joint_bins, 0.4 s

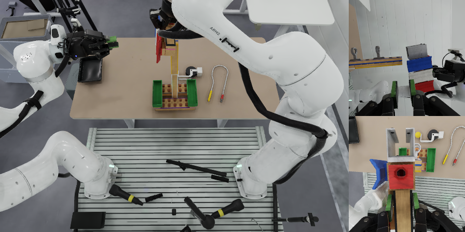R joints 45 0 9 -63 -3 78 50, 337 19 540, 19 17 -97, 9 -98 -16, 32. L joints -40 -53 35 -148 -69 121 13, 382 231 453, 19 -98 2, -1 1 100, 20. Camera -192 -1 1043, 41 1 -91, 0 -100 -1

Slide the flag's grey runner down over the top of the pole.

135 123 135 121 110 120 139 2 128 128 128 128 128 128 128 62
